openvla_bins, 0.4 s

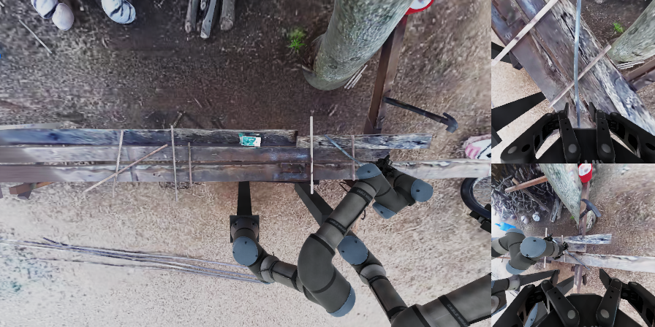R 822 161 805, -39 -49 78, 92 -20 33, 88. L 600 18 1111, -10 -27 96, 56 -81 -17, 47. Camera 1147, 1 21 -98

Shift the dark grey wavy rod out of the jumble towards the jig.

128 128 128 128 128 128 255 131 126 144 128 128 128 135
